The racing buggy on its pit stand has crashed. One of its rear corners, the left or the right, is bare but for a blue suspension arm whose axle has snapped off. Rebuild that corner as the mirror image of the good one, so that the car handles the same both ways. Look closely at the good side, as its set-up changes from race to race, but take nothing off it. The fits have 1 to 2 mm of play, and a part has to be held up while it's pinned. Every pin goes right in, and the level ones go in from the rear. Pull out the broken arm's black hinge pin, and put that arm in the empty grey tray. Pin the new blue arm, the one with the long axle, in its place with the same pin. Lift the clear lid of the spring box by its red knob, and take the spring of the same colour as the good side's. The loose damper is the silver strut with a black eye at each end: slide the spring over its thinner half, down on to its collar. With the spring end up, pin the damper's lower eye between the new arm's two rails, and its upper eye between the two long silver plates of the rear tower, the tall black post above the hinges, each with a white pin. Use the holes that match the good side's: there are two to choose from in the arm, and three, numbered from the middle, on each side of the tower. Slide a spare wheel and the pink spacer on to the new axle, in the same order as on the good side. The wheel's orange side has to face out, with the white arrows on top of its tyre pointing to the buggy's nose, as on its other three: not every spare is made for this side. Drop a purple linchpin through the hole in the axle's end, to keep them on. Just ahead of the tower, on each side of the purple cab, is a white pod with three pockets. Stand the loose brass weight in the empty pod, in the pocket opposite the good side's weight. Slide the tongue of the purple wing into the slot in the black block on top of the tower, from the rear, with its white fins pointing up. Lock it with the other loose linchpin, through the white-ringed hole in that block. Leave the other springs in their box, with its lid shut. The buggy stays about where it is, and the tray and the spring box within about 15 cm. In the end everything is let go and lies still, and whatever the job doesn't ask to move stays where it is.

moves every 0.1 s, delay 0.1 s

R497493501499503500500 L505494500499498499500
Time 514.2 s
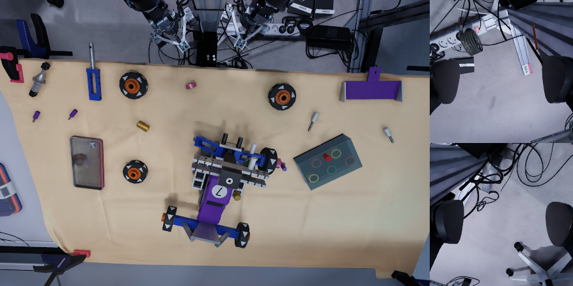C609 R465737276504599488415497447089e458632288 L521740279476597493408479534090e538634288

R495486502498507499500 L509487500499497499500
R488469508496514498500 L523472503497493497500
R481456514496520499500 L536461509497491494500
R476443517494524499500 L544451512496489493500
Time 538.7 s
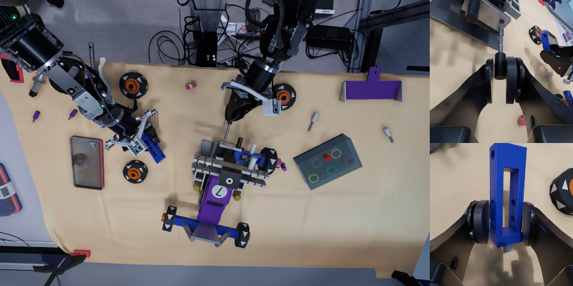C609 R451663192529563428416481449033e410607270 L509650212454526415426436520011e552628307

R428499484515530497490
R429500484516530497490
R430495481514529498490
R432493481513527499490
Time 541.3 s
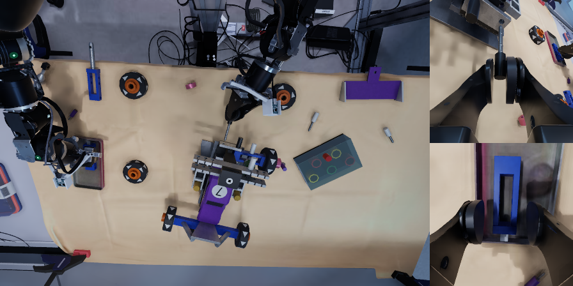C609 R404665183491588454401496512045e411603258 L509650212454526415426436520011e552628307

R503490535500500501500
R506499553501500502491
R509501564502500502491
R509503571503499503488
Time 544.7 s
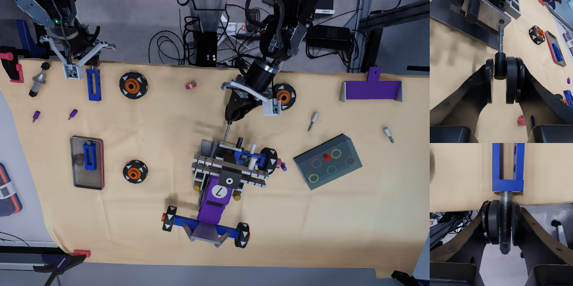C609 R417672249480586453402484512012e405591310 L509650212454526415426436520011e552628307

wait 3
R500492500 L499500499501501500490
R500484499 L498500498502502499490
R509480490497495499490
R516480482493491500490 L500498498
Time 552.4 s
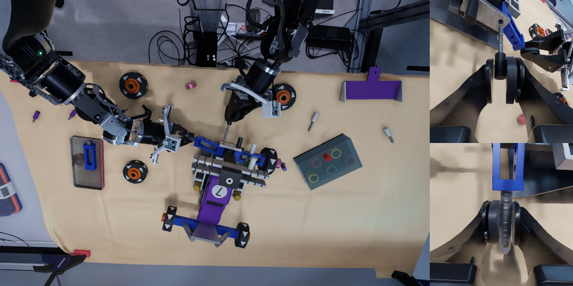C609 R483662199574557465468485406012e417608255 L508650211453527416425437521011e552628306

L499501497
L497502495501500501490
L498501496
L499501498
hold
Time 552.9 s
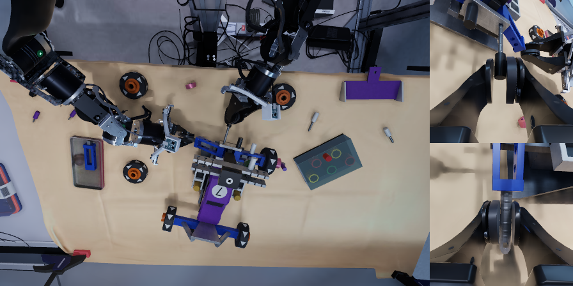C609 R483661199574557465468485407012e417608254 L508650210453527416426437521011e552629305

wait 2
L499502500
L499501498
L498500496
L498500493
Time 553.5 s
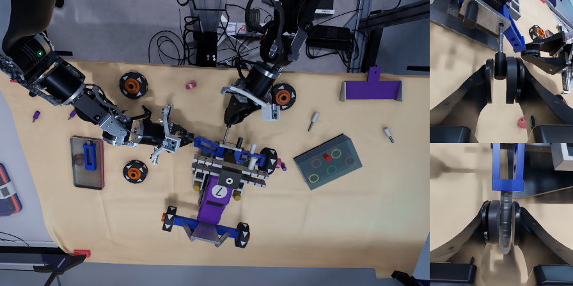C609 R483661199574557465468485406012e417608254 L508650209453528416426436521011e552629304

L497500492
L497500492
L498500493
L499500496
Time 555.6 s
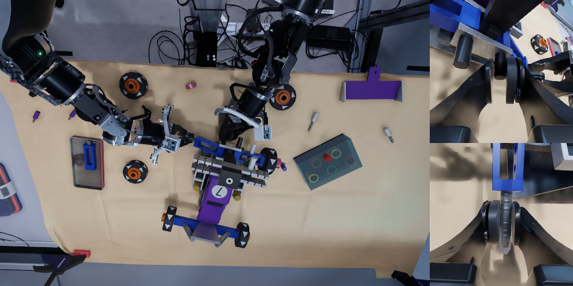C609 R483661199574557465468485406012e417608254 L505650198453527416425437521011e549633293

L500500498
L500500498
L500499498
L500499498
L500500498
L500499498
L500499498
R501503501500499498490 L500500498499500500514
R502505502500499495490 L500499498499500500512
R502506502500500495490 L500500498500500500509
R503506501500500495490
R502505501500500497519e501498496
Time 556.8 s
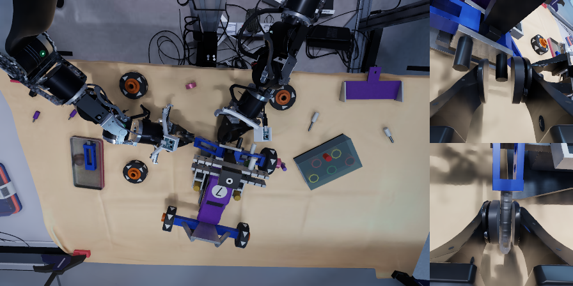C609 R483662199577553465468485406012e418609254 L505650197453527416425437521022e549633292

R501503502500500499519e499497496
R500501501500499500515
hold
hold
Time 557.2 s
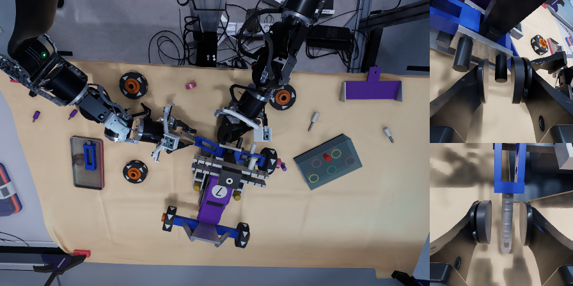C609 R484663199579550465468486406029e418609253 L505650197453527416425437521022e549633292

R500502502
R500502501
R500502501
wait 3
R493496503500501501500 L503500507
R487492505500501502500 L506499514
R474489507502506501500 L506498527499502498500
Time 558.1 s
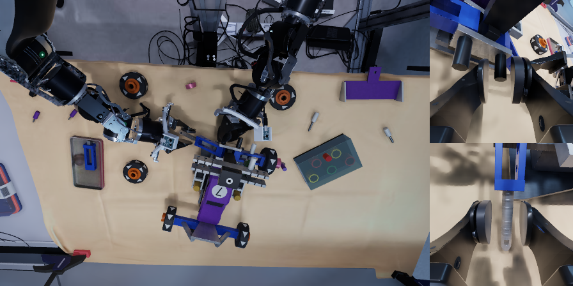C609 R483663200579551466468486406029e417607254 L505650199453527416426436521022e550632294

R462489509504512501500 L505497535498505496500
R447494513508522502500 L496491542495516490505
R437499517511529502500 L488484545492525485505
R431503522514531503500 L483478548490531481506
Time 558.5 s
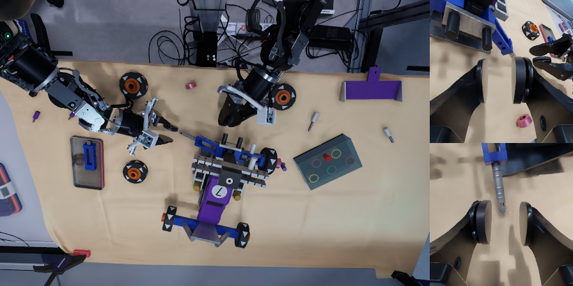C609 R469659203569555453448493415029e408601263 L504646211444526421425444535025e557628301

R430504523515532503500 L483477550490533479500
R430503521515532503500 L485480544490529481500
R430502521515532503500 L489483536491524485500
R430502520515532503505 L493489524494516490500
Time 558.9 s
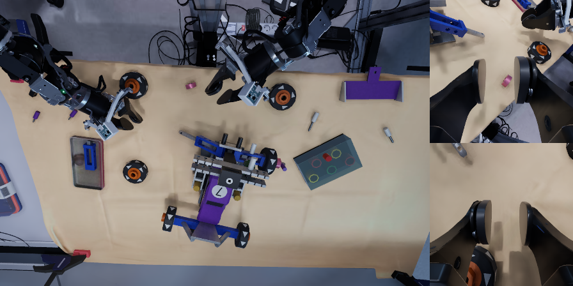C609 R443660211543567439415506447029e399590276 L497637230423533445436468570029e571623301

R431501520515531503505 L496491514496510493500
R431501520515532504500 L499497506498505496500
R431501519514532504500 L500498501
R431501519514532503500
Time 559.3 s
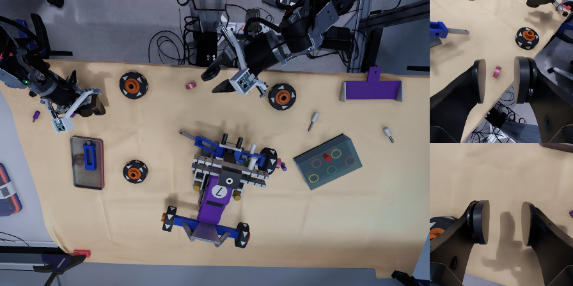C609 R420660217516579441401510486034e395579281 L495635235419537454443475579029e574622299

R430501519514532504500
R431504524514534503500
R427509532517538501500e508525524
R437508529513534501500
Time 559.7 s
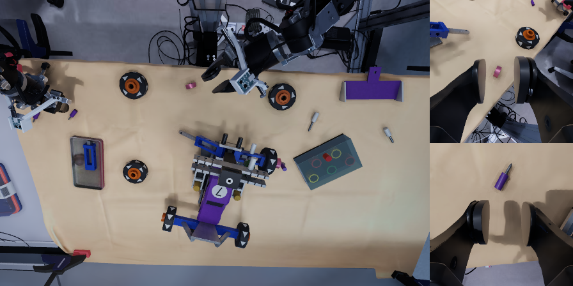C609 R392660224488590458406503533034e395580288 L495635235419537454444476579029e574622299

R453505518508526501500
R474503509505515500500
R482499501501510500500e505515500
R494499499500504500500e505514503
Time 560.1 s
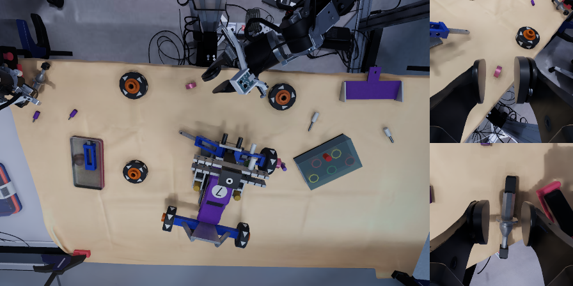C609 R375662232476594476421495561034e397585289 L495635235419537454444476579029e574622299

R499500498
hold
hold
R500499498
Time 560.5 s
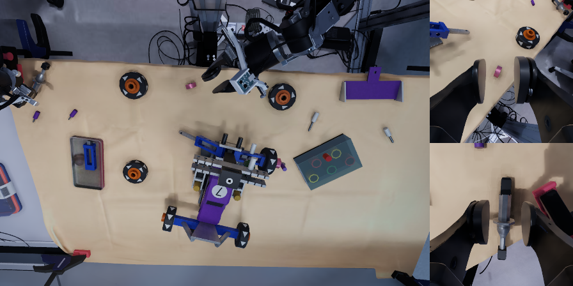C609 R374662232475594477422495563034e398588290 L495635235419537454444476579029e574622299

R500499498
R500508497500501499493
R500517496500502498493
R500522497500503498494
R501522496501503498500e514529492
R500518495e514527493
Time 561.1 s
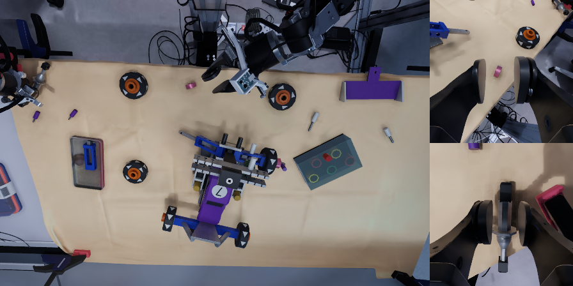C609 R373668231476595479424495565027e400593288 L495635235419537454444476579029e574622299

R502516493498502498500
R501509495498501499474
R500503497499500500474
R501501499499500500485
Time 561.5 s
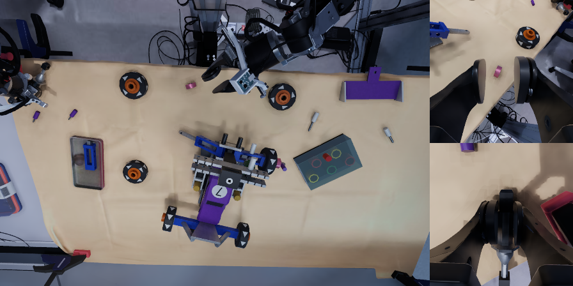C609 R373672230476595479425496566015e403600286 L495635235419537454444476579029e574622299

R501501500499500500485
R501502500500500500485
hold
R501501500
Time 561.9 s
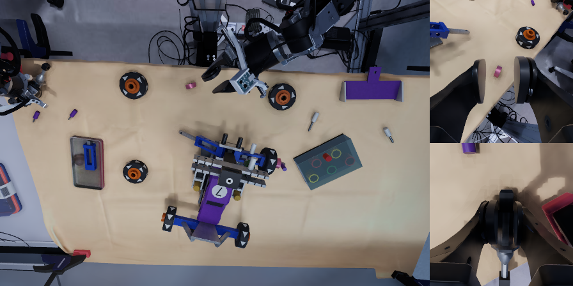C609 R373672229476595478425496566016e403600286 L495635235419537454444476579029e574622298

R501501500
R502502500
R501502501
R501501500
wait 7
R501493501499500500490 L496502497
R501485500498499501490 L493504493500499500500
R509481499495499500490 L486506489
R514478497492500499490 L481507488
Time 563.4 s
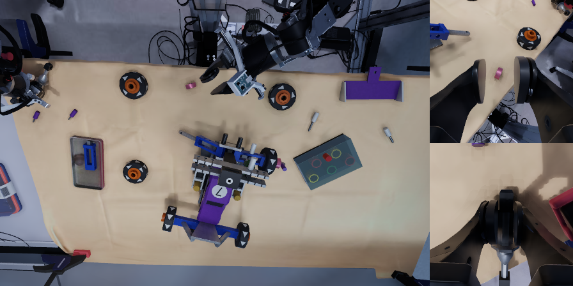C609 R376670229477594476425498566016e404600288 L493636234420537454444477579029e573623297

R532478496487498495490e510508532 L483505490
R544477496483498493490e519517537 L488502492
R556478496480498490490 L494501496
R560479498479498489490 L497500498
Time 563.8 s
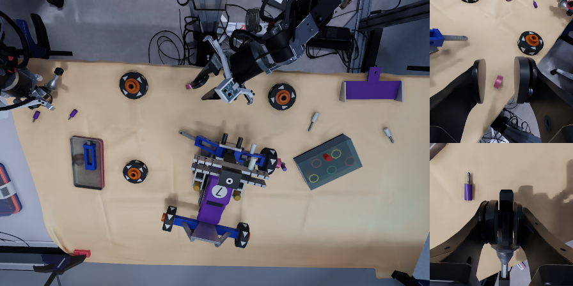C609 R387662225483590460424514563016e406601297 L489638231420537453443477579029e567627295

R560476496478498489490e538526533
R560476495478498489490e545529528
R560475494478498489490
R560475493478498490490
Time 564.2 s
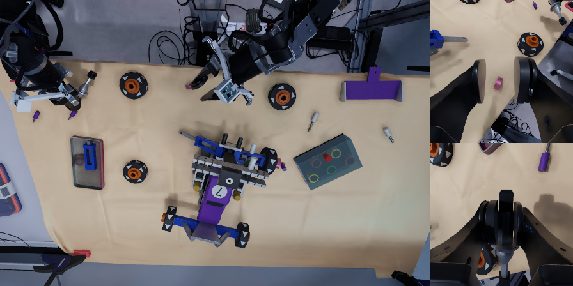C609 R412653222498576435425542551016e420611310 L488637230420537453443477579029e567627294

R559474493477498490490e551521517
R562475494478498489490e555519514
R561476494478499488490
R561476493478498489490
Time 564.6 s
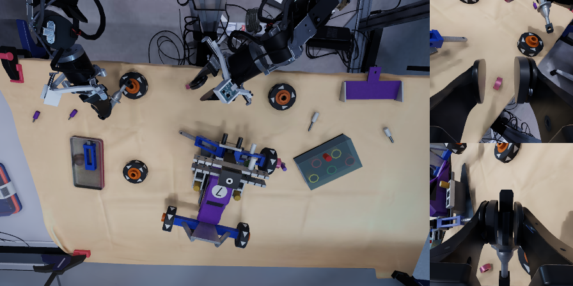C609 R436643219509551414431565531016e439619316 L488638230420537453443477579029e566627294

R559477494479498489490
R559477494479498489490
R549480495483499491490e519501502
R540485496487499492490e505500500
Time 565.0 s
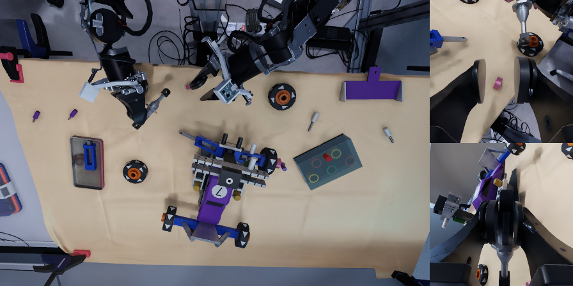C609 R463631215518516403443582503016e458622318 L488638230420537453443477579029e566627294

R526491498491498497490
R516495499494498498490
R505497499e492500499
Re489500499
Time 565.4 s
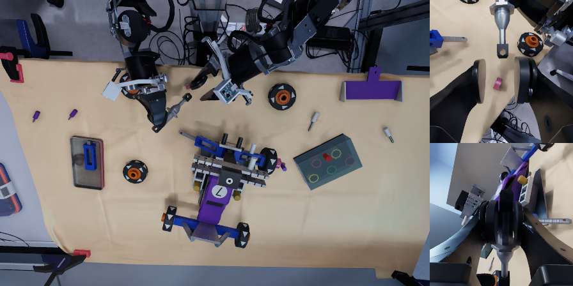C609 R473628214520503402448585493016e460622318 L488638230420537453443477579029e566627294

R498500500
R497500500
R497499500
R497499500
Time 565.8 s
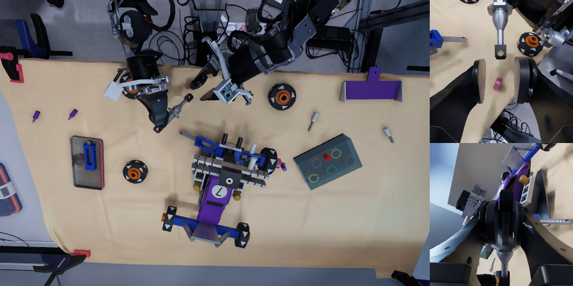C609 R473628214520503402448585492016e458622318 L488638230420537453443477579029e566627294

hold
hold
hold
hold
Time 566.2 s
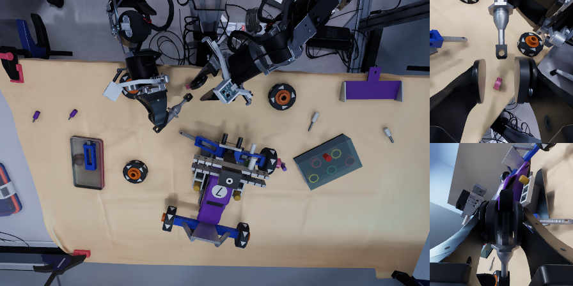C609 R473628214521503402448585492016e458622318 L488638230420537453443477579029e566628294

L496502498500500499495
L492504496500500499495
L488505493
L486505491
L487504492
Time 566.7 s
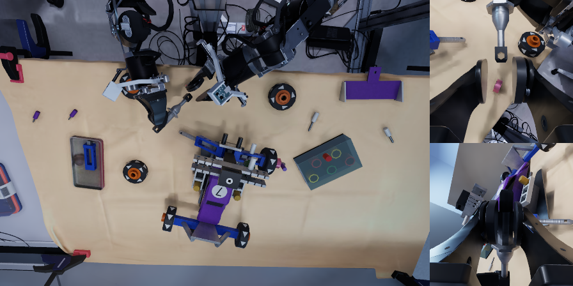C609 R473628214520503402448585492016e458622318 L485640229420538454443477579025e563629293

L489502493
L494500496499500500475
L497499498499500500475
L499499499500499500487
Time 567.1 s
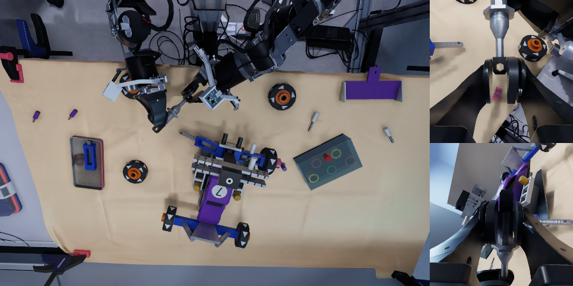C609 R473628214520503402448585492016e458622318 L481641227420538454443478579013e560631291

L500499499500499500487
L500499499500500500487
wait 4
R501500500500500501515
R501500500500500501515
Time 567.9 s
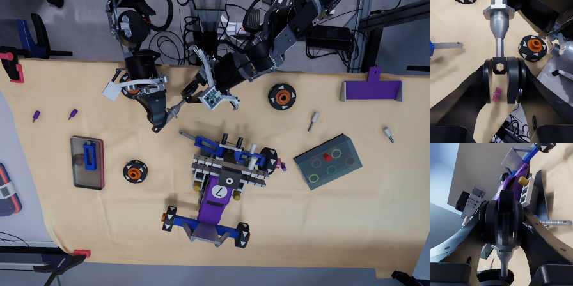C609 R472628214520503402448585492016e458622318 L481641227420538454443478579013e559631291

R500500500500500500512
hold
hold
hold
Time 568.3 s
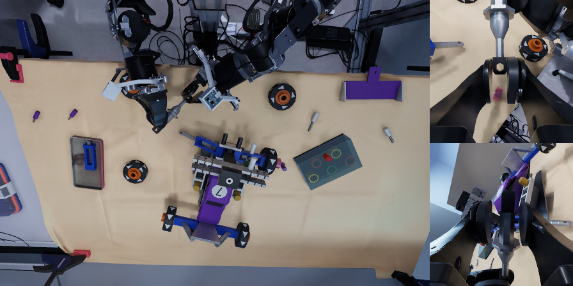C609 R472628214520503402447585492029e457622318 L481641227420538453443478579013e559631291

hold
R499501505
R497500510
R495501517e481488515
R493501522e477484519
R497503520
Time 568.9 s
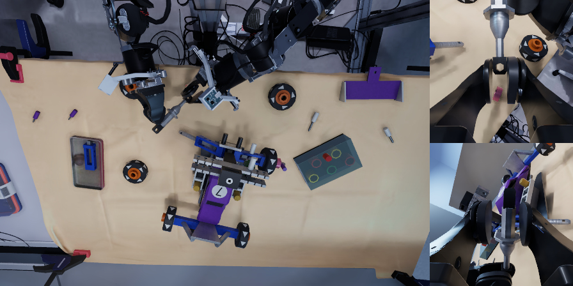C609 R471627217519501402448585491029e456620320 L481641227420538453443478579013e559631291

R498502514
R499501507
R499500503e493497502
Re493498500
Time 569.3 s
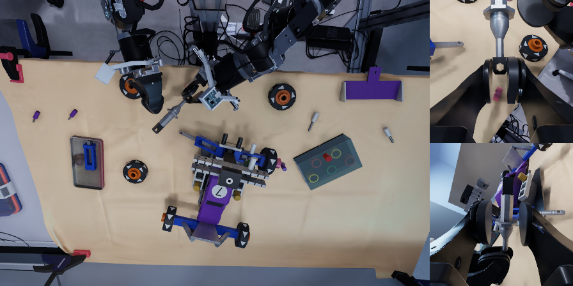C609 R470628222520502402447585491029e452617325 L481641227420538453443478579013e559631291

hold
hold
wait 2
R499502503500499505500 L501500500505500502490
R498503506499497510500 L502499500511500503490
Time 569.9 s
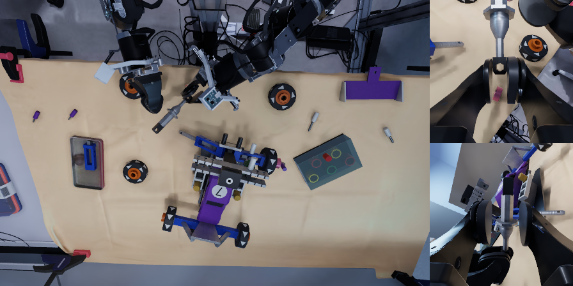C609 R470628223520502402447584491029e450616325 L481641227420539454443476579013e559631290

R497507511495495522500 L503494499522500504490
R496510514492493531500 L502488498531501506490
R492516514492494537500e486491505 L498483497529500509490
R489516512490496540500 L496484497525499509490
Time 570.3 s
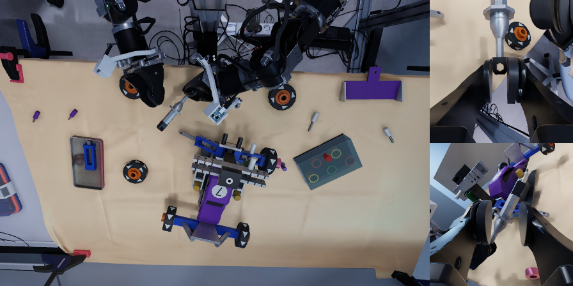C609 R470631227527502404424561480029e447614327 L482642230417549472446446565013e557632285

R489514508488497540507 L495489500518500506490
R489512505487498540507 L496493500512500504490
R490509501485499539507 L498496499505500502490
R491506498484499539500 L499498498
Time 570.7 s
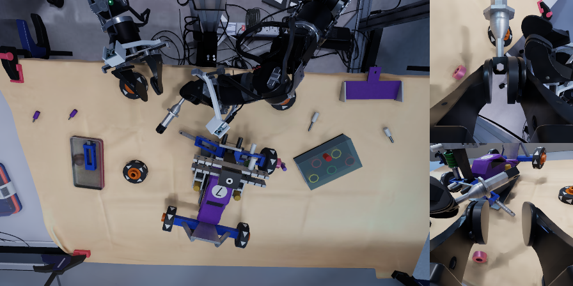C609 R466637230529501404405506471036e444612327 L481638231414548483450429550013e554633279

R494503494483499538507 L499498499
R496499491482499538506 L499498499
R500497490481498538505
R503495490480497537500
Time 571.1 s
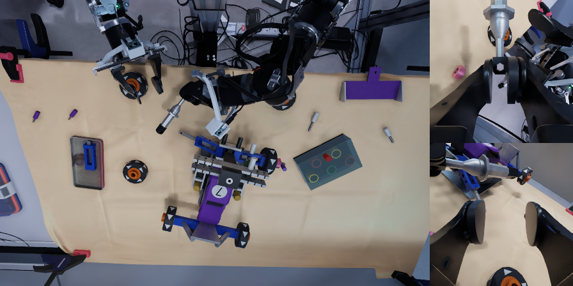C609 R463638228531496405418449475044e443614325 L481638231414549483450429550013e554633278

R506494490480495537500
R509494490480494537500
R511495492481493536500
R512497492482492536500
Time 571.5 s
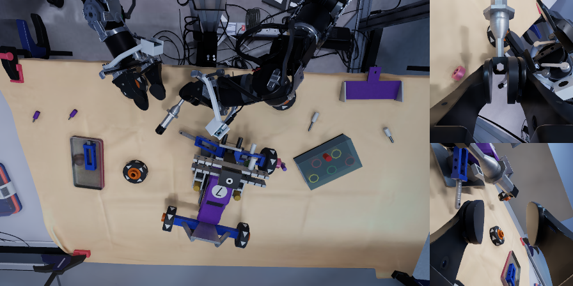C609 R465636224543490410459409491045e441616321 L481638231414548483450429550013e554633278

R510498494485491531500
R508497495487491525500
R505498497491494517500
R502498497494497511500
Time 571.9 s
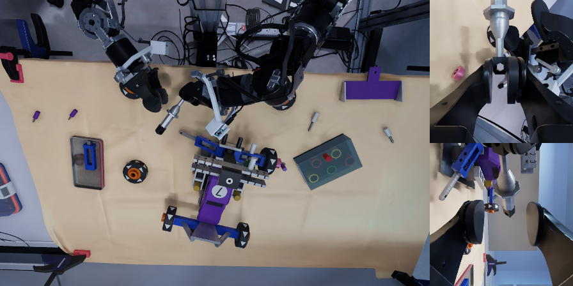C609 R469635223557494418498400506045e438617318 L481638231414548483450429550013e554633278

R500499497497499506500
R499498497
R499499498
R499499498
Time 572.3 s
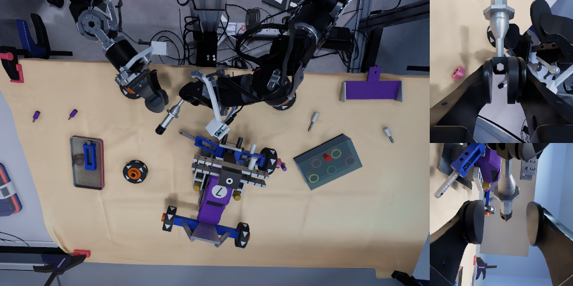C609 R470635223559495419505401509045e437617317 L481638231414548483450429550013e554633278

R498500498
R498500498
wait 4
R503501496501500500494
R507501492501500499494
R511499487
R515498485
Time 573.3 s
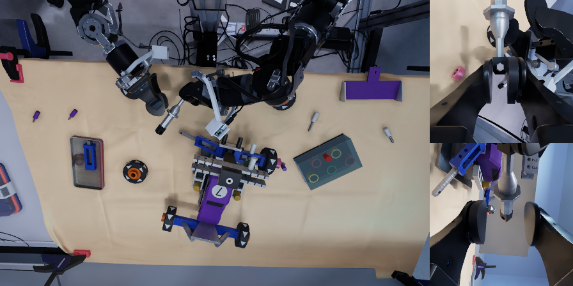C609 R470635220559496419506401509040e438619315 L481638231414548483450429550013e554633278

R513498487
R511498490
R507500495500500499460e497502494
R504500499500500499460e495499497
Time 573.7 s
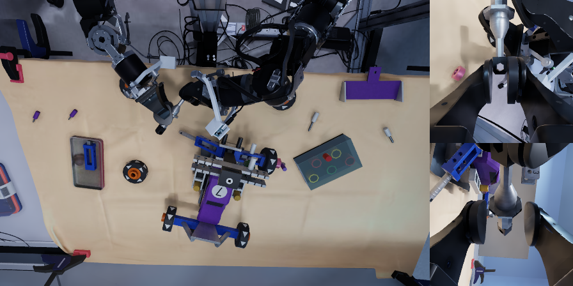C609 R474634215558496419506401509035e439622311 L481638231414548483450429550013e554633278

R503500501500499500471
R503500501500499499471
R503500501500499499471
R503500502
R502500502
R502500501
R502500501
R502500501
R502500501
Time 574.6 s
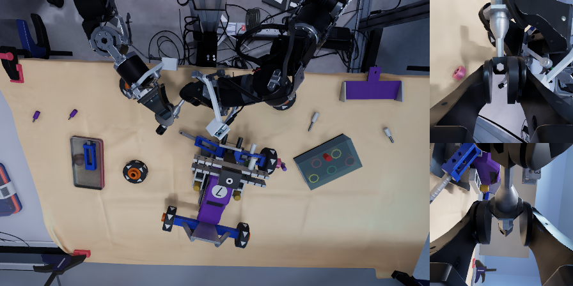C609 R474635215558496418505401509029e438622311 L481638231414549483450429549013e554633278

R502500501
hold
L500500500500500501514
L500500500500500501513
L500501500500500500511
R495500498
R496500498
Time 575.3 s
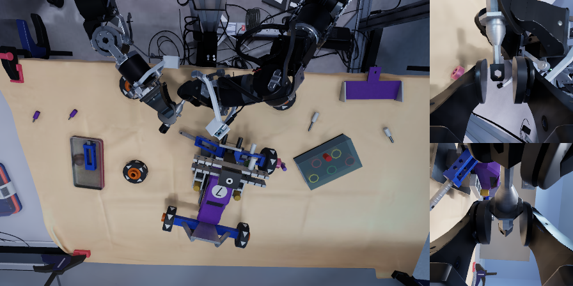C609 R476635216560495420504400509029e438622311 L481637231414548484451428549025e554633278

R497500498
R497500499
R498500499 L505498501
L509496502
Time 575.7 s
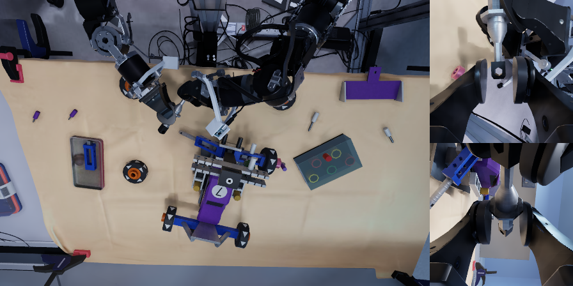C609 R475635215559495419504401509029e438622311 L481638231414548484451428549026e554633278

L515493504
L520491506
L517493506
L513496504
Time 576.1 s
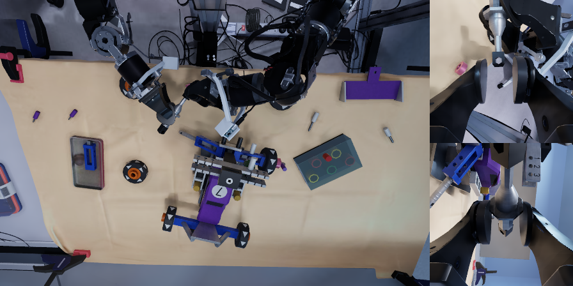C609 R475635215559496419505400509029e438622311 L485635231413547483451428550026e557632279

L506498504
L503500503e508497499
L501500502e506498499
L501500502
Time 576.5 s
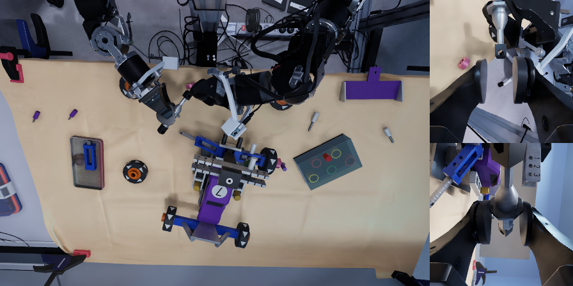C609 R475635215559496419505400509029e438622311 L488634232414548483450429549026e560631279

hold
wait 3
L507502496499496499500
L514503491497492499500
L533508482493483496500
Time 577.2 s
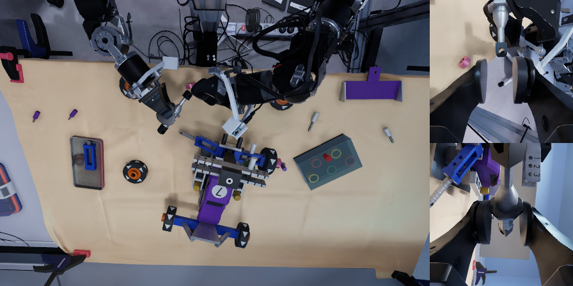C609 R475635215559496419505400509029e438622311 L489634232414548482450429549026e561631279

L548512477491476494500
L559517476489471491500
L563519476489470489500
L564519476489469487506
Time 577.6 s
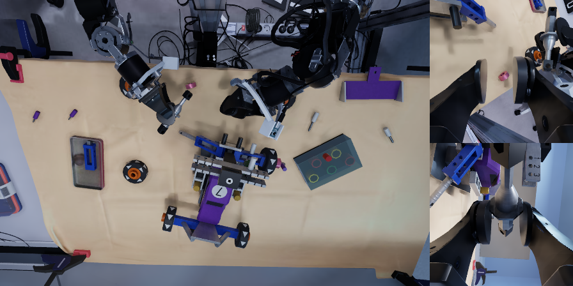C609 R475635215559496419505400509029e438622311 L505636220428548450432439540026e567628291

L563518475488469486506
L563518474488469486507
L562517473487468485505
L562516472487468483500
